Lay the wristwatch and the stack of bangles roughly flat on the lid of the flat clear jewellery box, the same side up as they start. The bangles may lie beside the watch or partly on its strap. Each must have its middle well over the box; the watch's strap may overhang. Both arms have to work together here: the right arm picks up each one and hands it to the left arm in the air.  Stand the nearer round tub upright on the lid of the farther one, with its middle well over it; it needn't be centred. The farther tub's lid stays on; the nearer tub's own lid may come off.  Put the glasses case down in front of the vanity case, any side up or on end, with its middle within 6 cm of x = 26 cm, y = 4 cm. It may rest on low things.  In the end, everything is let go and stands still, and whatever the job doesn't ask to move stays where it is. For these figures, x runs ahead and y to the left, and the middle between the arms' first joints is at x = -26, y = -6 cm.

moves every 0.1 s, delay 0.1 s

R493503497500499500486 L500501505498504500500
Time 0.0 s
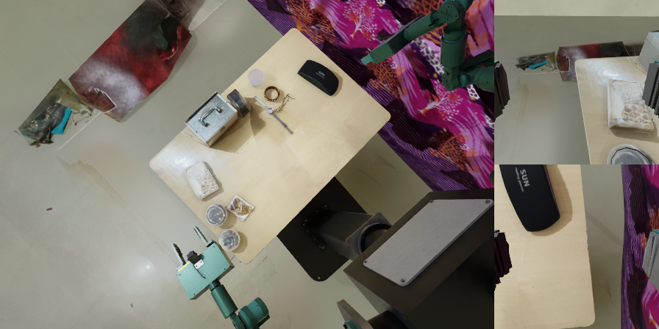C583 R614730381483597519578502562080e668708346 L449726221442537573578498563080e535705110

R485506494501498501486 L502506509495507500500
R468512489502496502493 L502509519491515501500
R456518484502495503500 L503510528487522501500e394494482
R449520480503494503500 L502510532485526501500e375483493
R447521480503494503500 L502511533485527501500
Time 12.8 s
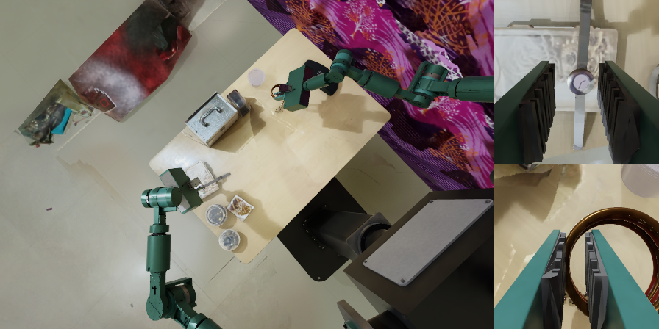C583 R530769354446584508514500599011e639706331 L456761266529594519555500416025e446686184

R491484438500471500490 L548482537504497494500
R489486437500471500490 L548482537504497494500
R489486435499471500490 L549482536504497495500
R489486435499471500490 L549482537504497495500
R491487444500475500490 L549482537505498495500
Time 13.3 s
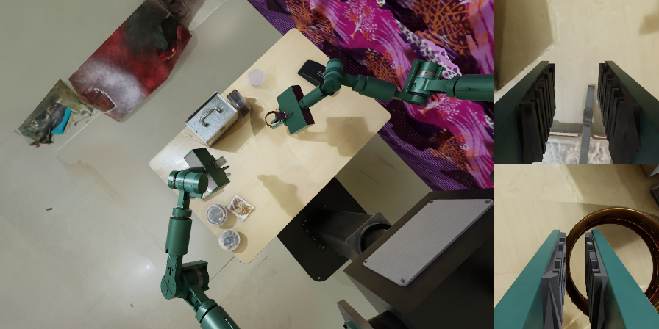C583 R526761321450584479462500592011e634703331 L482752285536589527560500420025e454688195

R492488451500479500490 L549482537505498495500
R494492467500486500490 L548484537504497494500
R495495480499491500490 L549485537504497494500
R498498492500496500490 L541497531503498497500
R500499498 L533507526
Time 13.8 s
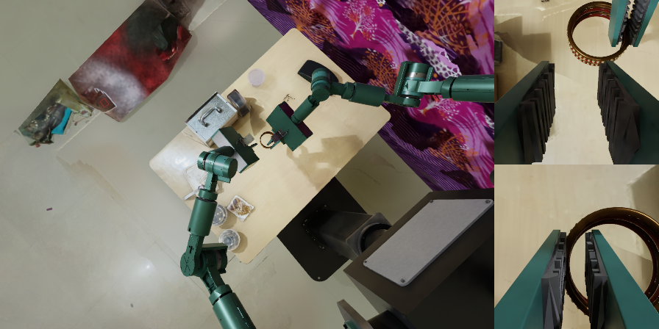C583 R523757302458584465437500578011e625698327 L507744305543583536564500423025e466690208

L521509517
L513507510
L505504504
hold
hold
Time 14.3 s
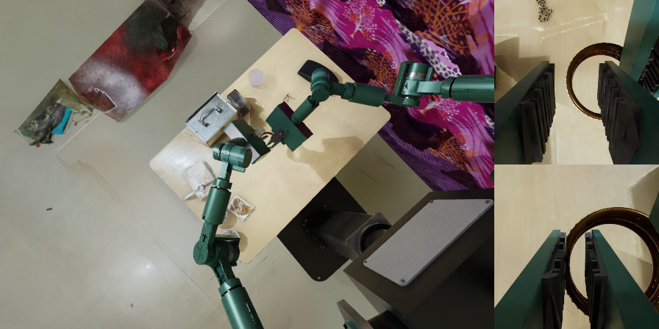C583 R523757302458584466437500577011e624698327 L515748311543582536564500424025e473690214

hold
L503506503
L505513505500500499500
L506515505
L506516504
L505514503
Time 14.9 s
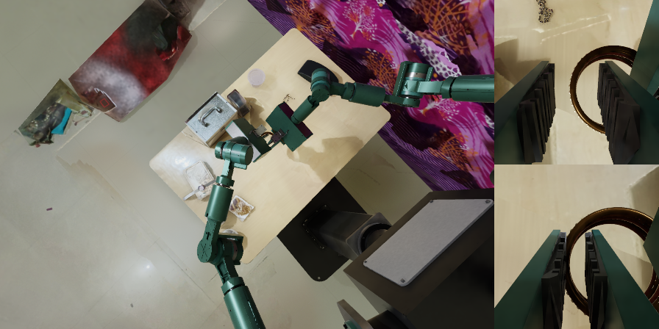C583 R523757302458584466437500577011e624698327 L516752313544582537564501423025e476690216

L503511502
L502506501500500499495
L501502500500500499495
L500500500500500500491
L500500500500500500491
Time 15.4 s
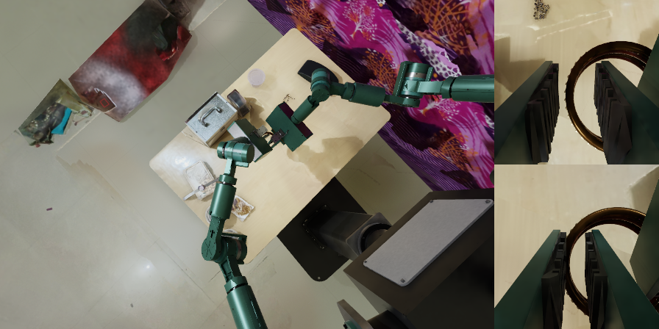C583 R523757302458584466437500577011e624698327 L517756314544582537564500423019e478691216

L500500500500500500492
L500500500500500500493
L500500500500500500495
L500500500500500500495
R500500500500500500515 L500500500500500500495
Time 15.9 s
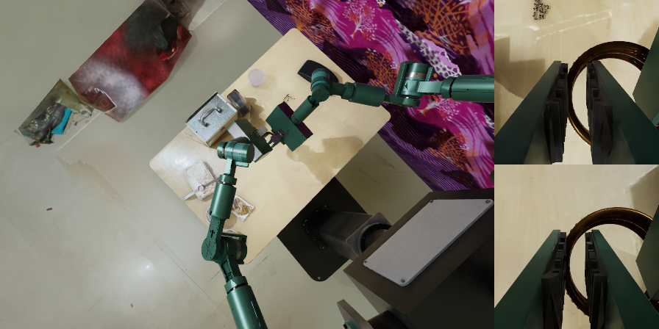C583 R523757302458584466437500577011e624698327 L517756314544582537564500423011e478691216

R500500500500500500515 L500500500500500500506
R502490501500500500510
R503480503
R513480518501507505540
R524483532502515510540
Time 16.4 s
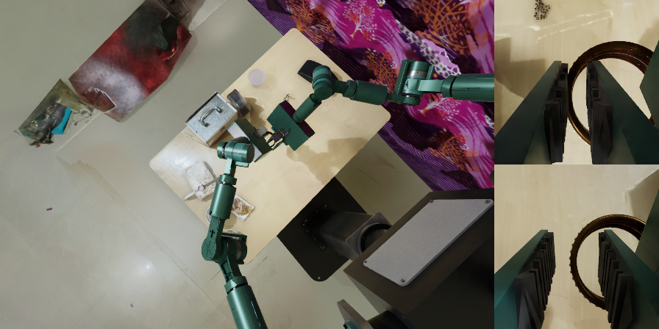C583 R524751303456583466438499579030e628699329 L517756314544582537564500423011e478691216

R536496545503521513540 L492501496500499500500
R539501551504525516534 L483501493500498500500
R544506554504527516523 L465503484500495500500
R544505553504526516512 L451503478500492500500
R546508554502527505500e553518473 L441505474500491501500
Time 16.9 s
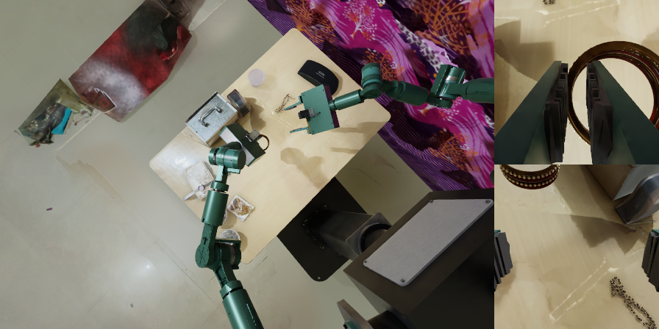C583 R542748327426567497479482596080e663714331 L508756310543581540568500427011e473693210

R545508553498527495500e523512474 L440504474500491501500
R543505553497527492500 L441504474500491500500
R544506553497526490500 L441504473500491500500
R544506552496526490500 L440504473500491500500
R543505552497526491500 L441504473500492500500
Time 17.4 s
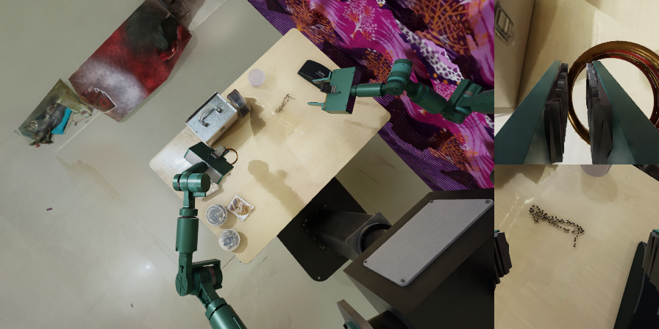C583 R566751356440575529527484595080e675719322 L476758296535582546579500439011e459696192

R540509549497525491500 L445506475499491501500
R539514548496526491500 L446508476499490501500
R524528530498515495500 L456518480500495500500
R509541512500504499500 L465526484
R505535502 L478525490
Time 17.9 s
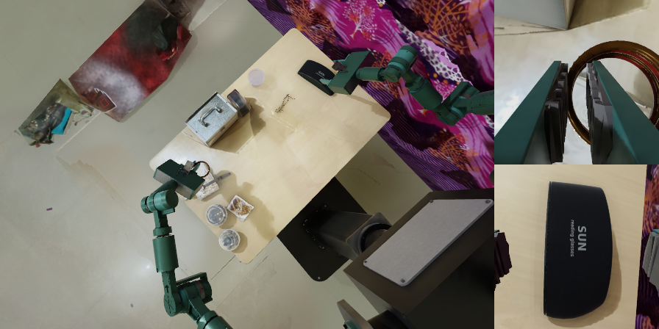C583 R583761378464582544558483580080e671720321 L449764284528582550586501449011e453695182

R502521500e507500499 L487523494
R500509500e503499502 L494516498
R500502500 L499509501
L500505501
L500504500
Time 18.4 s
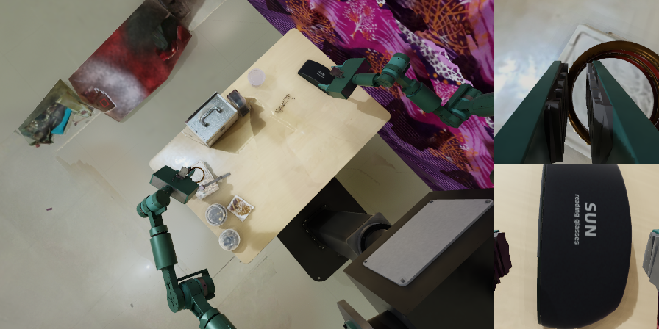C583 R584769378464583543558483580080e674720319 L444774281529582549586500450011e455696184

hold
hold
hold
hold
R501506501501501499500 L500499500500500500514
R502512503 L500499500500500500514
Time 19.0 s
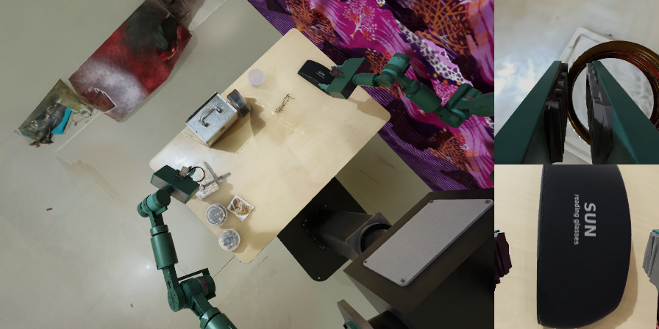C583 R584769378465583544558483579080e674720319 L444775281529582549586500449014e455696184

R502514502502501499500 L500492500500500500508
R502514501502501498500 L500483500
R502509502 L504473487
R503504504 L507468474
R503502505499500501500 L518481457493496503540
